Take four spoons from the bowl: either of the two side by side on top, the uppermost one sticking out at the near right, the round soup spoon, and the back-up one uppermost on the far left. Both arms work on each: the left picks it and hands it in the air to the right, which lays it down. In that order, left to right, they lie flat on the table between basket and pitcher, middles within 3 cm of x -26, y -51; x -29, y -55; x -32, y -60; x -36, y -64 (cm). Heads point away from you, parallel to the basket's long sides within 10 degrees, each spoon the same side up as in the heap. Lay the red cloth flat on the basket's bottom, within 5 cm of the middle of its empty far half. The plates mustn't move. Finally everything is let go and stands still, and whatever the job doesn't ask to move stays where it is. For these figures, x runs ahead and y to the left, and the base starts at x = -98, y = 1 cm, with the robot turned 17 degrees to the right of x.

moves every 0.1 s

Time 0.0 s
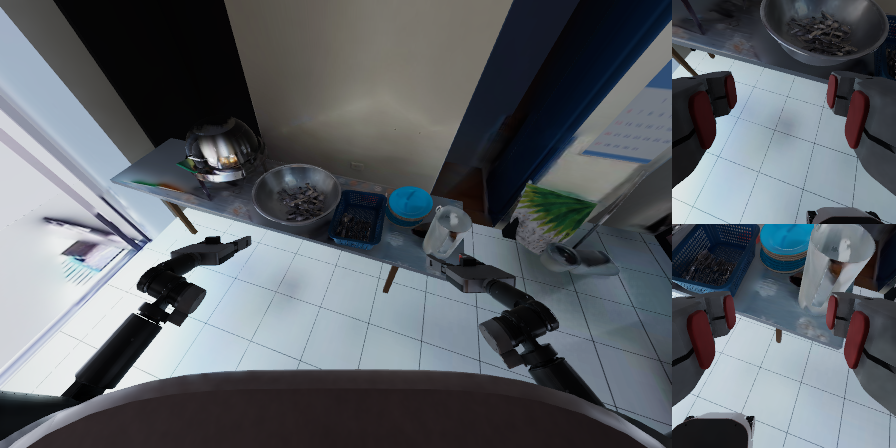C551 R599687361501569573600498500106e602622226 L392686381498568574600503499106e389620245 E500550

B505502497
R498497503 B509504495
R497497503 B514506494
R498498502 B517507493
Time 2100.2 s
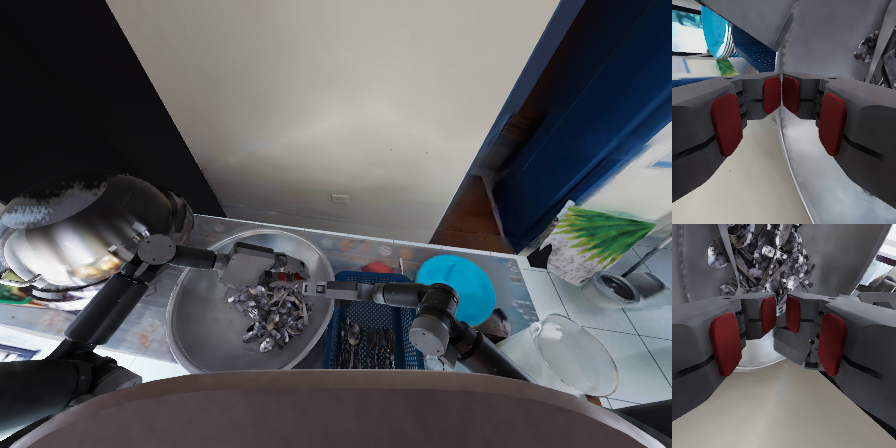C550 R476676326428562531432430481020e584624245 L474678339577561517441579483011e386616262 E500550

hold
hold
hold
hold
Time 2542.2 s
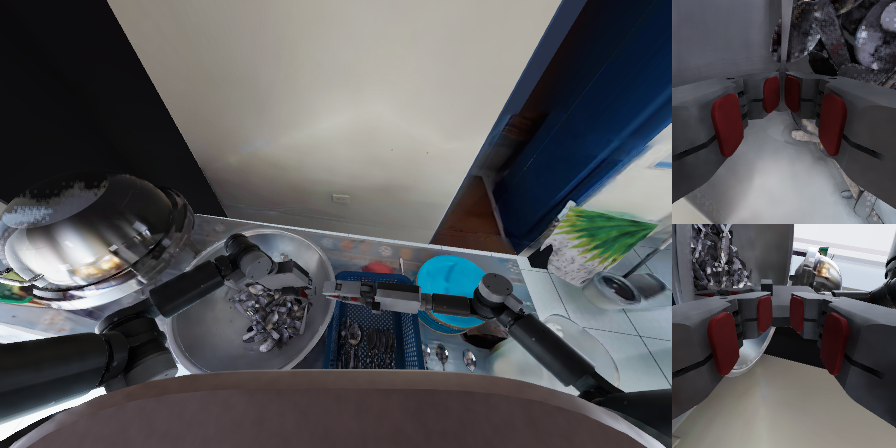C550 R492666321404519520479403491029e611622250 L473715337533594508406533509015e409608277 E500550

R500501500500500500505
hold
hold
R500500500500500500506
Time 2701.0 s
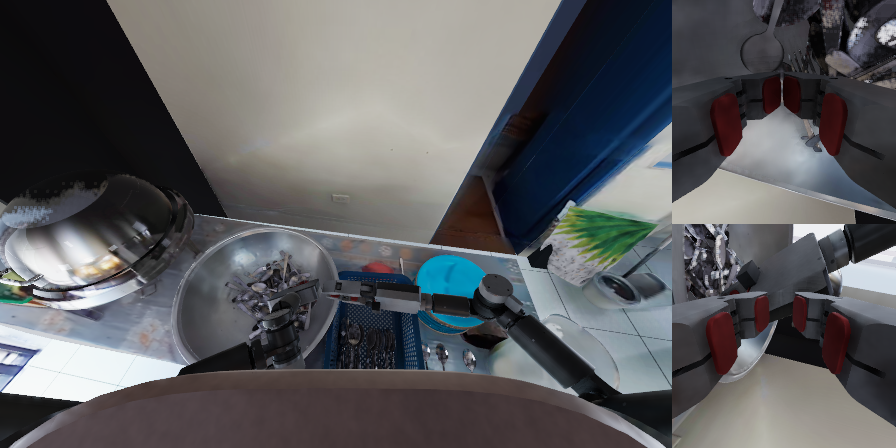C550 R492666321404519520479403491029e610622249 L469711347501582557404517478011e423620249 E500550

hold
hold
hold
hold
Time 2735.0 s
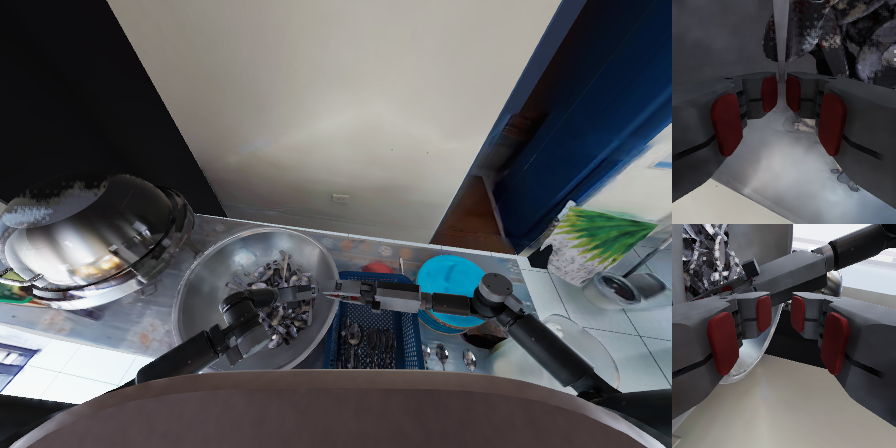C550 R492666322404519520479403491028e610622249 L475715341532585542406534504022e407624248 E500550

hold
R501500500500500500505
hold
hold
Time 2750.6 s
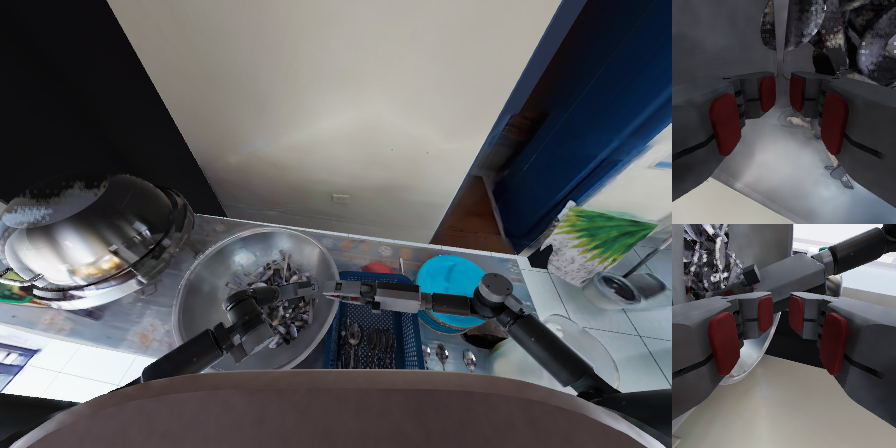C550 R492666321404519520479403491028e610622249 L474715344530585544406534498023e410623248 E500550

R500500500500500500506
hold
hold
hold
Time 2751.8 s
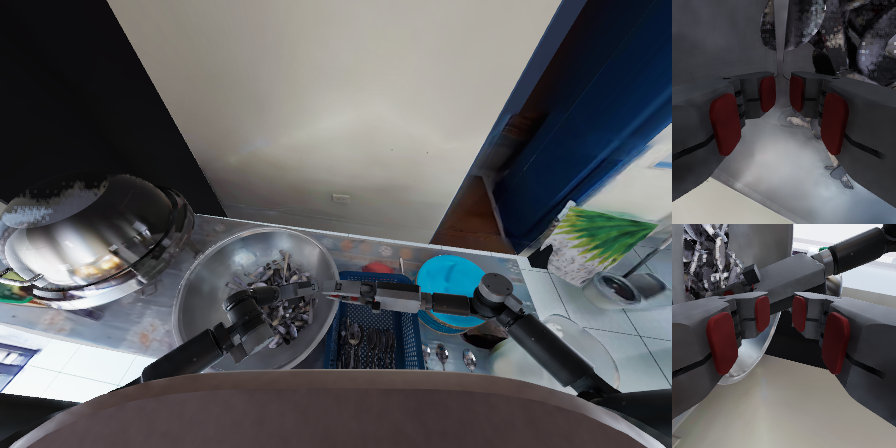C550 R492666321404519520479403491028e610622249 L474715344530585544406534498023e410623248 E500550

hold
R500500500500500500505
hold
hold
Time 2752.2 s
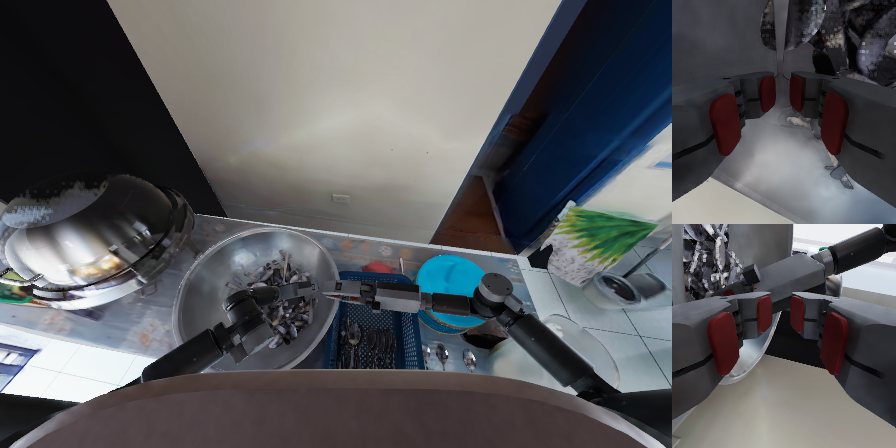C550 R492666321404519520479403491026e610622249 L474715344530585544406534498023e410623248 E500550

hold
R500500500500500500505
hold
hold
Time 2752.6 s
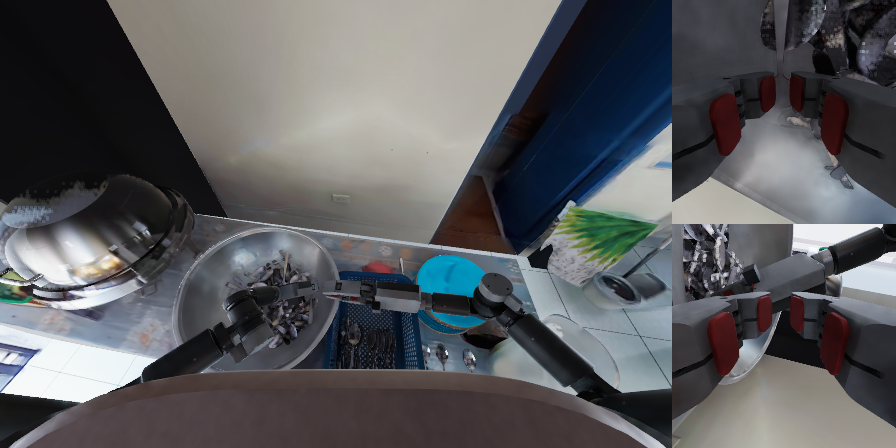C550 R492666321404519520479403491029e610622249 L474715344530585544406534498023e410623248 E500550

R500500500500500500506
hold
hold
R500500500500501500506
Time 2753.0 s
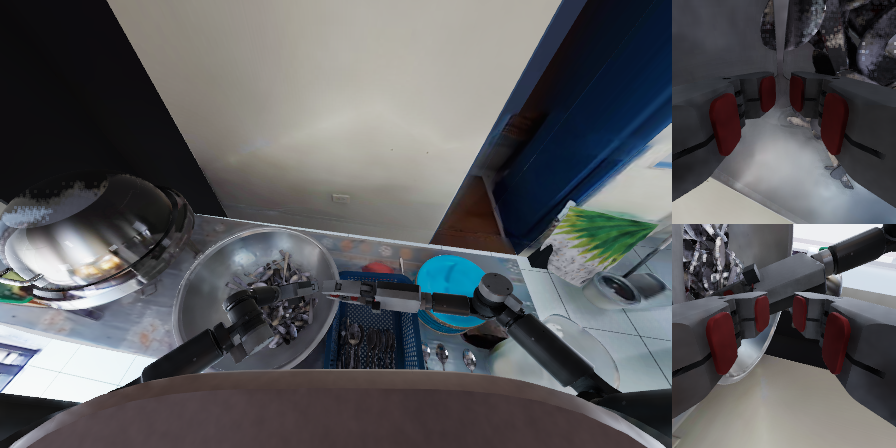C550 R492666322404519520479403491032e610622249 L474715344530585544406534498023e410623248 E500550

hold
hold
hold
hold
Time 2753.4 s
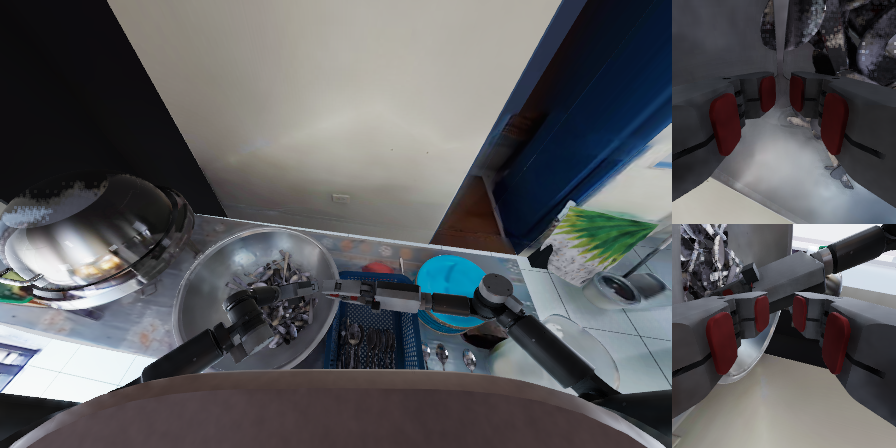C550 R492665322404519520479403491030e610622249 L474715344530585544406534498023e410623248 E500550

hold
hold
R500500500500500500505
hold
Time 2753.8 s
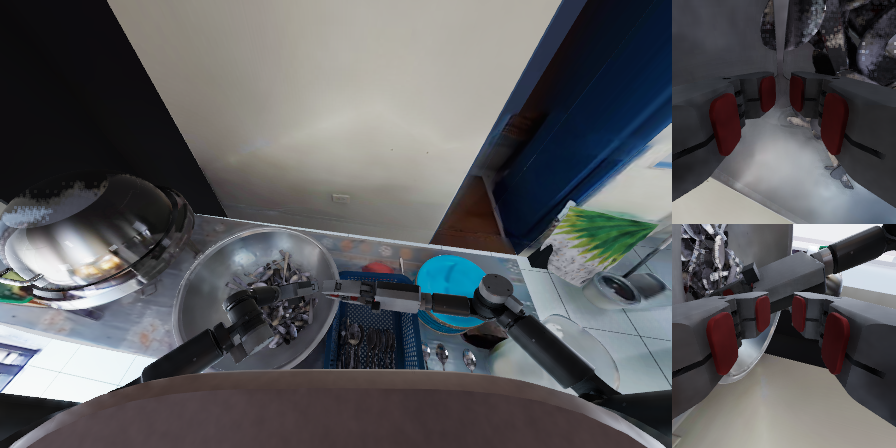C550 R492666322404519520479403491028e610622249 L474715344530585544406534498023e410623248 E500550

hold
R501500500500500500506
hold
hold
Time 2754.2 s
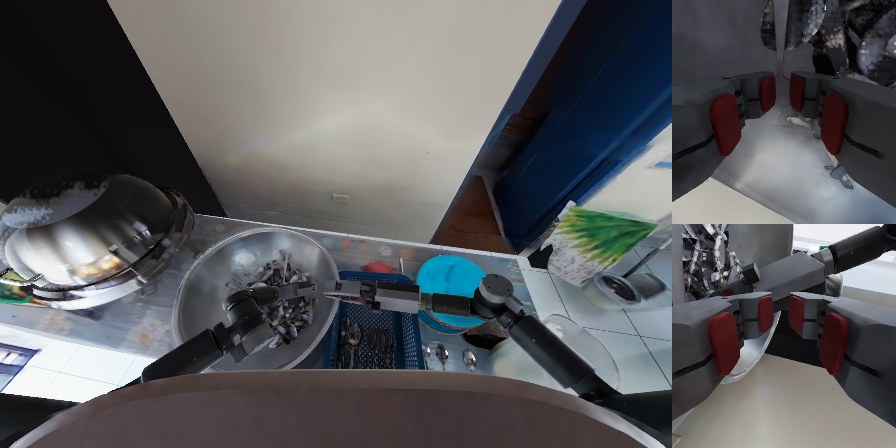C550 R492666322404519520479403491028e610622249 L474715344530585544406534498023e410623248 E500550

R500500500500500500505
L499498499
L498495498
L498495496498502501535
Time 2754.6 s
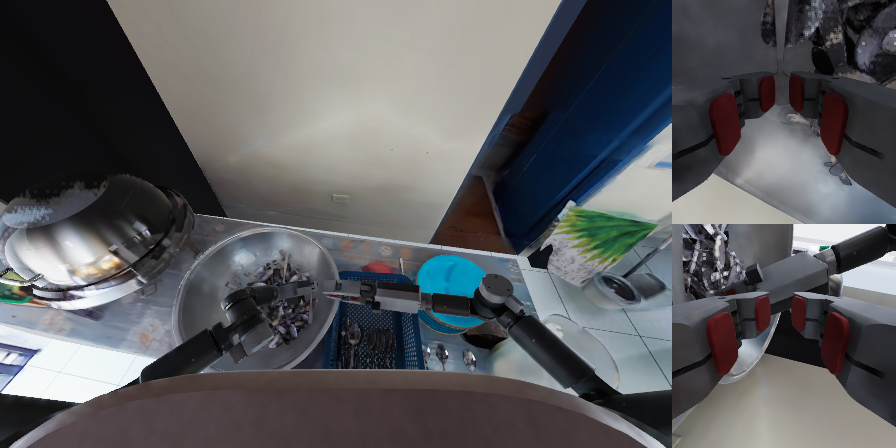C550 R492666322404519520479403491031e610622249 L474714344530585544406534498032e410623249 E500550

R500501500500500500505 L498495493496504501535
L499493493494504501514
L498494493493505502500
R500500500500500500505 L499494493493505502500
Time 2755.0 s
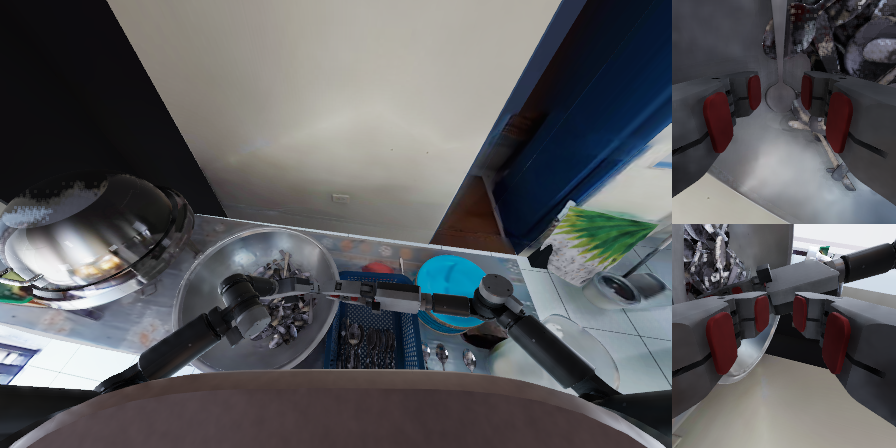C550 R492666321404519520479403491031e610622249 L473711340530589533405531502055e409622255 E500550

L499493494494505501500
L499495499497503500500
R500500500500500500506 L500498501
hold
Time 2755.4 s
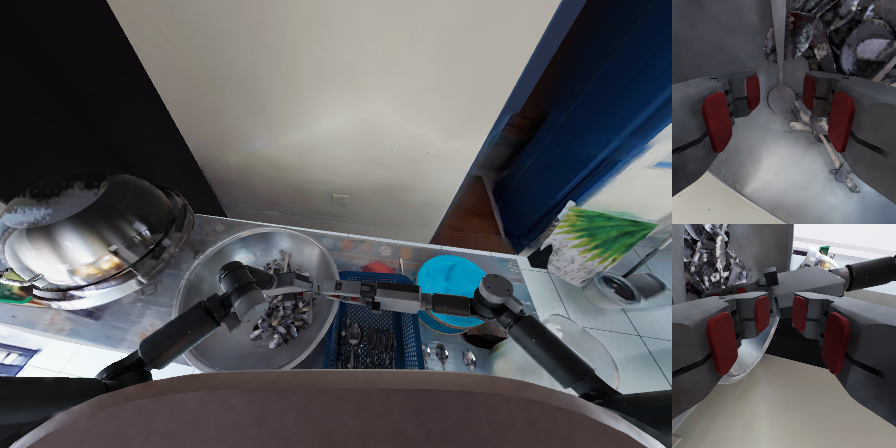C550 R492666321404519520479403491028e610622249 L473710339531591528405531503057e408620259 E500550

L500500500500500500505
hold
hold
hold
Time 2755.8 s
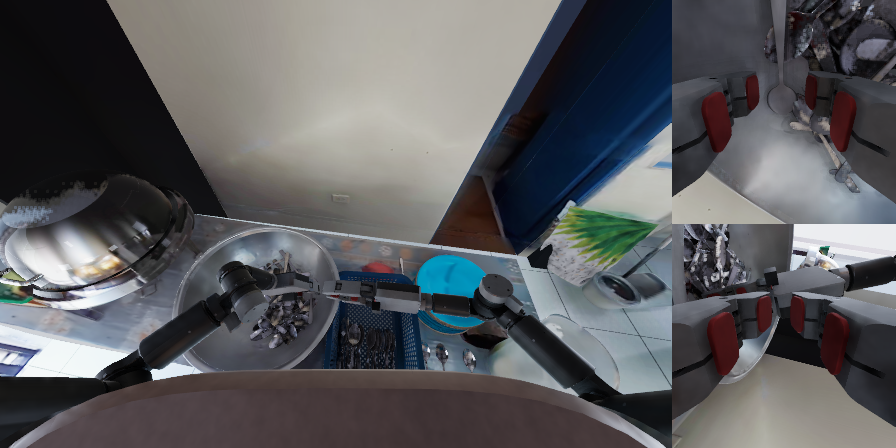C550 R492666321404519520479403491027e610622249 L473710339531591528405531503056e408620259 E500550

hold
R500500500500500500505
hold
hold
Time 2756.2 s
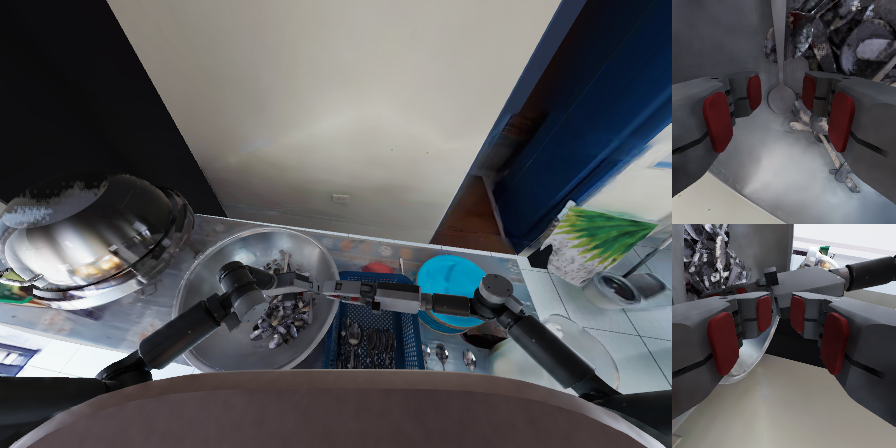C550 R492666321404519520479403491029e610622249 L473710339531591528405531503055e408620259 E500550

R500500500500500500506
hold
hold
R500500500500500500506
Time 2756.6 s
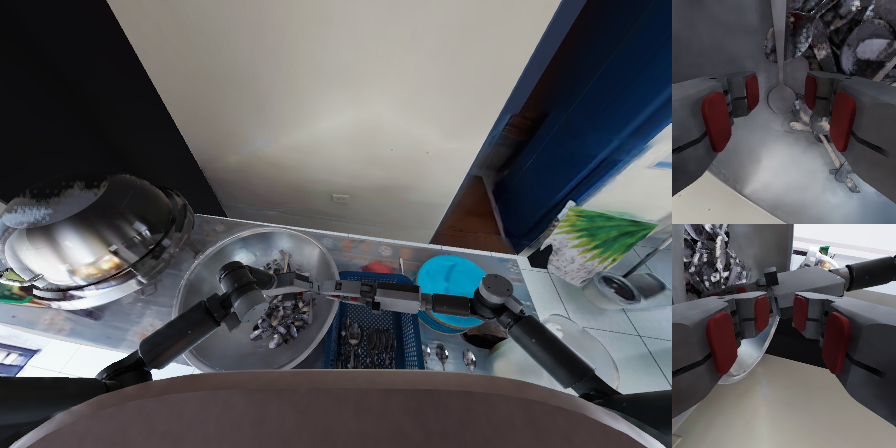C550 R492666321404519520479403491033e610622249 L473710339531591528405531503058e408620259 E500550

hold
hold
R500500500500500500505
hold
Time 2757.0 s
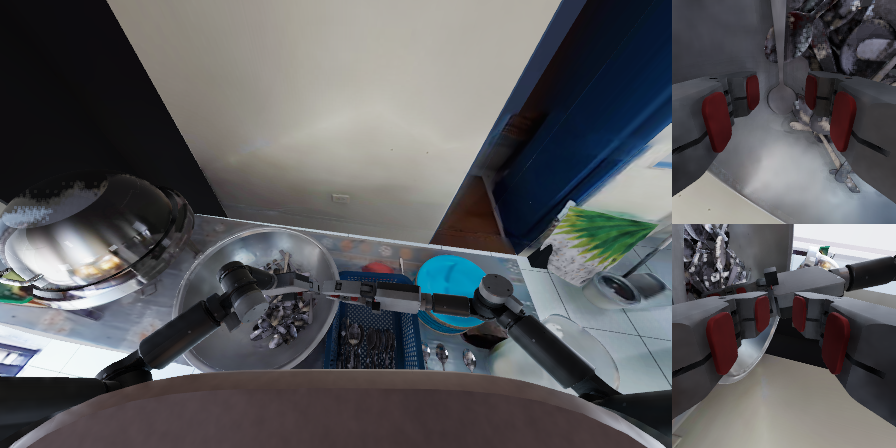C550 R492666321404519520479403491032e610622249 L473710339531591528405531503058e408620259 E500550

hold
R500500500500500500505 L500500500500500500505
hold
hold
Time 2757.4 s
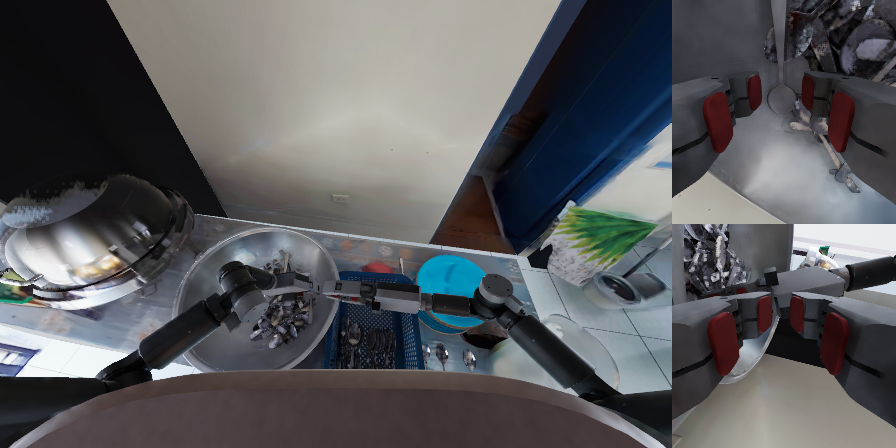C550 R492666321404519520479403491029e610622249 L473710339531591528405531503055e408620259 E500550

L500500500500500500505
hold
hold
L500501500500500501506
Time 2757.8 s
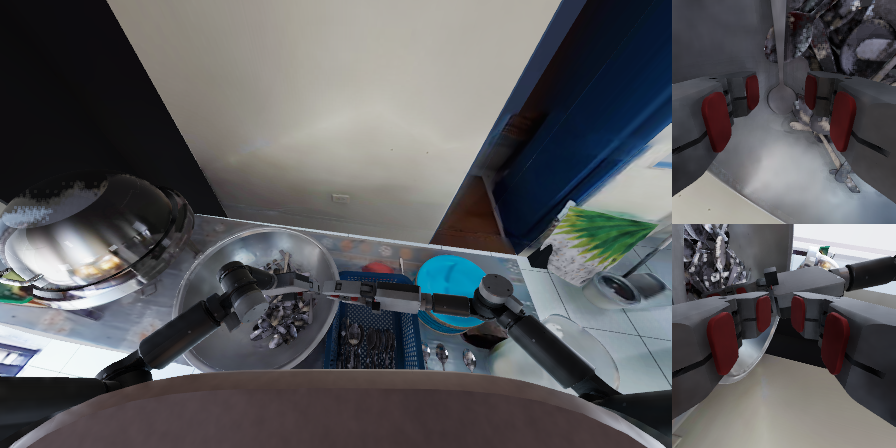C550 R492666321404519520479403491031e610622249 L473710339530591528405531503058e408620259 E500550

R501501500500500500505
hold
L500500500500500500506
R500500500500500500506
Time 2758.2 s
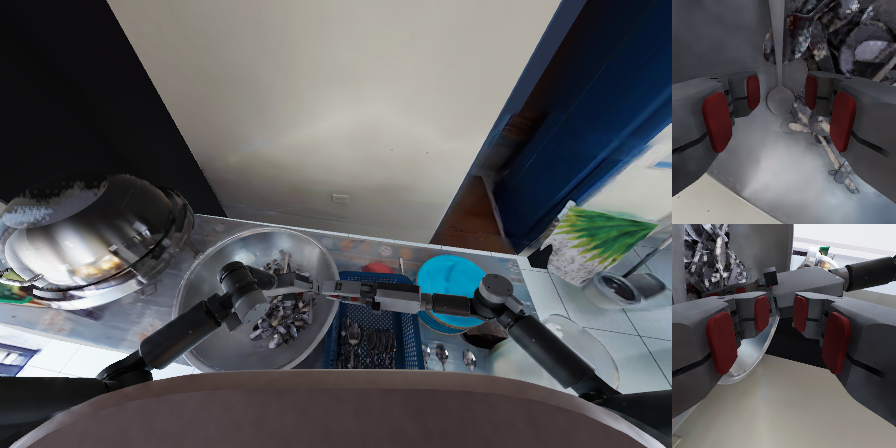C550 R492666321404519520479403491032e610622249 L473710339530591528405530503054e409620259 E500550

hold
L500500500500500500507
R500500500500500500505
hold
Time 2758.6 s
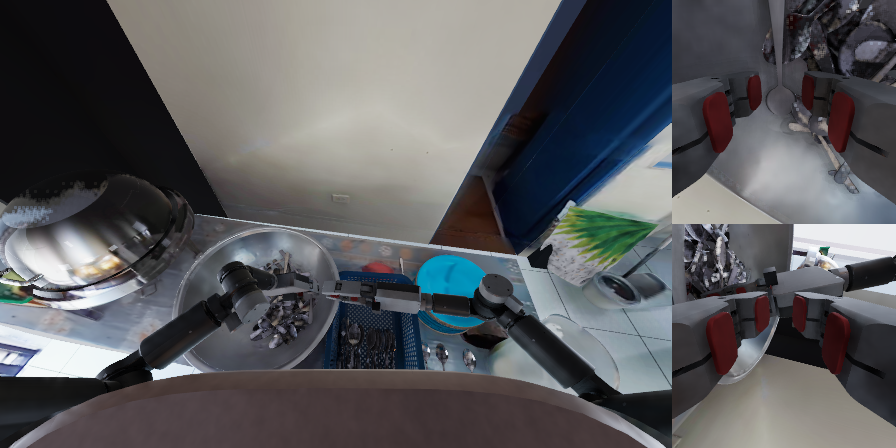C550 R492666321404519520479403491029e610622249 L473710339530591528405530503056e409620259 E500550

L500500500500500500506
hold
R500500500500500500505
L500500500500500500507
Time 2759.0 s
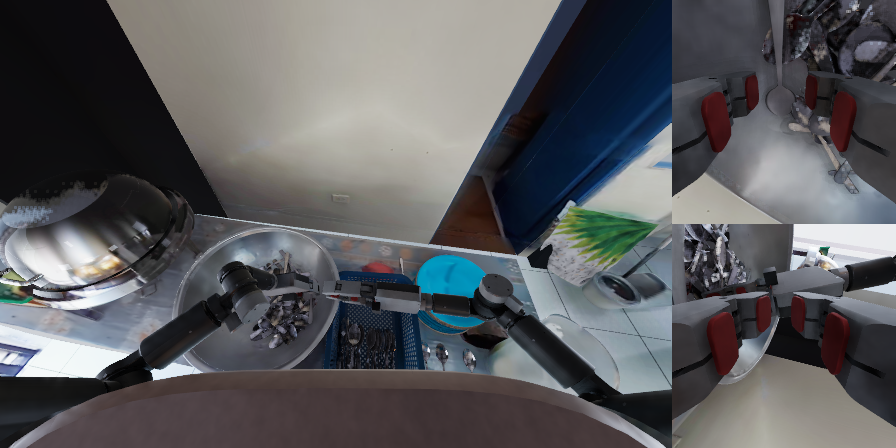C550 R492666321404519520479403491027e610622249 L472710339530591528405530503058e409620259 E500550

hold
R500500501500500500507
L500500500500500500508
hold
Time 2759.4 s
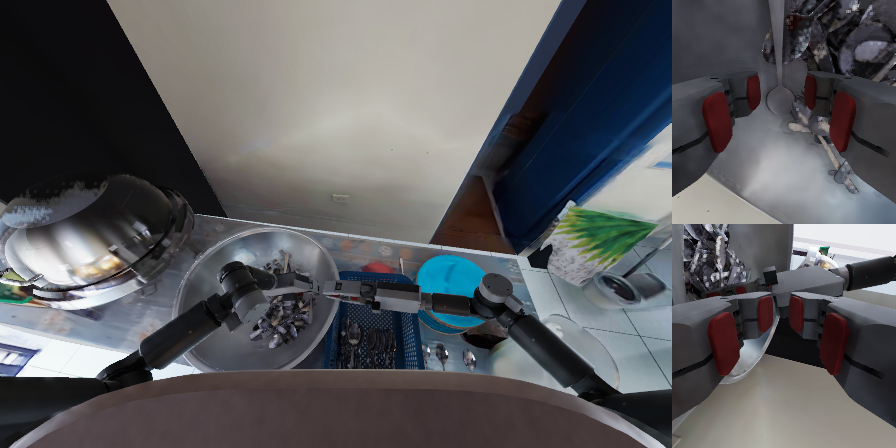C550 R492666321404519520479403491024e610622249 L472710339530591528405530503056e409620259 E500550

R500500500500500500506
L500500500500500500507
hold
R500500500500500500505
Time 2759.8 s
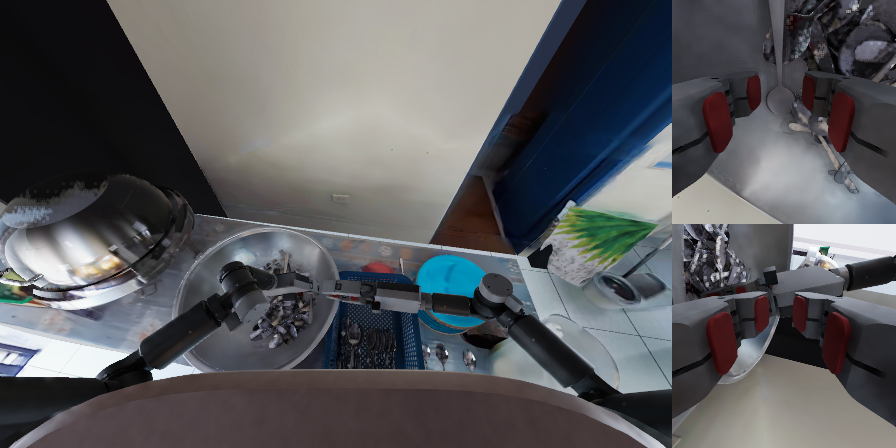C550 R492666321404519520479403491032e610622249 L473710339530591528405530503056e409620259 E500550

L500500500500500500507
hold
R500500500500500500505
L500500500500500500506
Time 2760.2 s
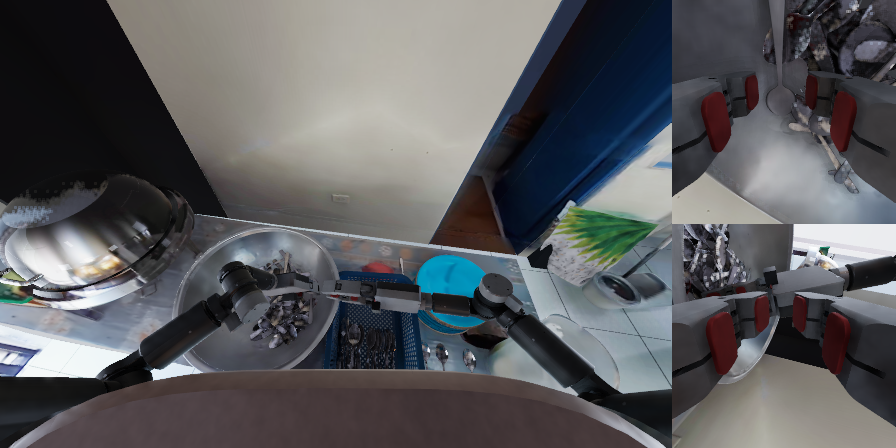C550 R492666321404519520479403491030e610622249 L473710339530591528405530503058e409620259 E500550

hold
hold
R500501500500500500505 L500500500500500500507
hold
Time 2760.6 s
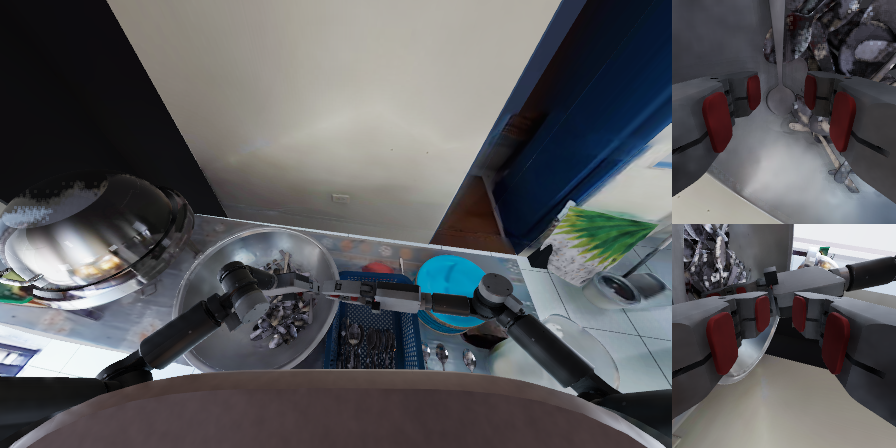C550 R492666321404519520479403491031e610622249 L473710339530591528405530503056e409620259 E500550

hold
R500500500500500500505 L500501500500500500507
hold
hold
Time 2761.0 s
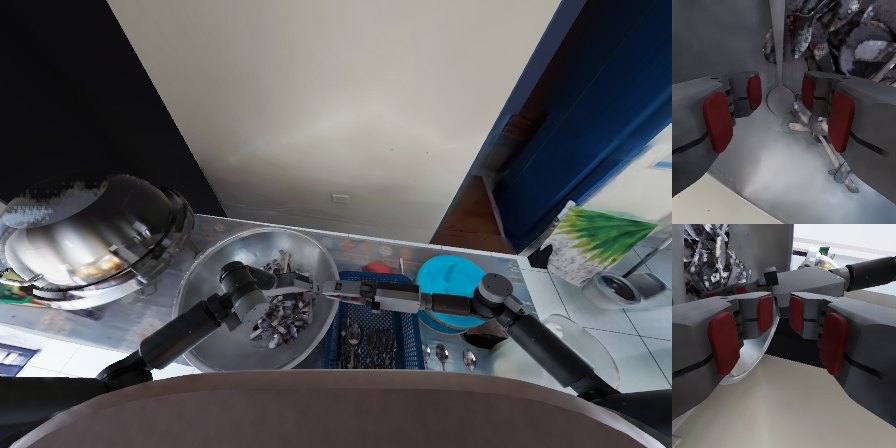C550 R492666321404519520479403491024e610622249 L473710339530591528405530503052e409620259 E500550

R501500500500500500505 L501500500500500500508
hold
hold
L500500500500500500508
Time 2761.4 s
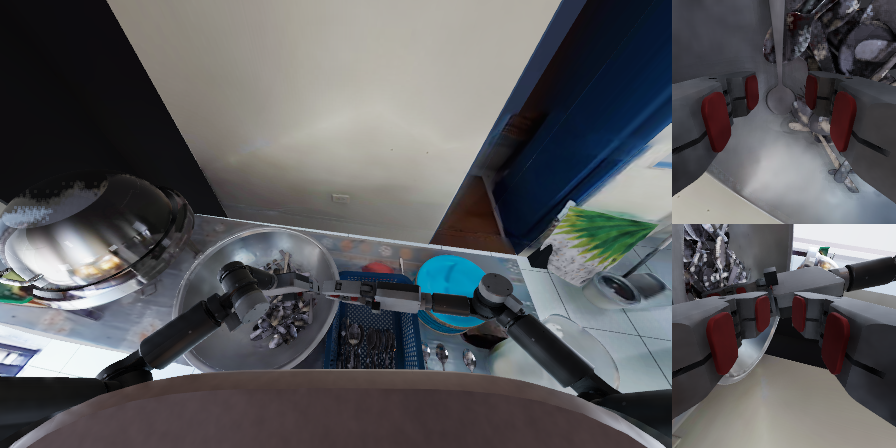C550 R492666321404519520479403491031e610622249 L472710339530591528405530503058e409620259 E500550

hold
hold
L500500500500500500507
R500500499500500500505
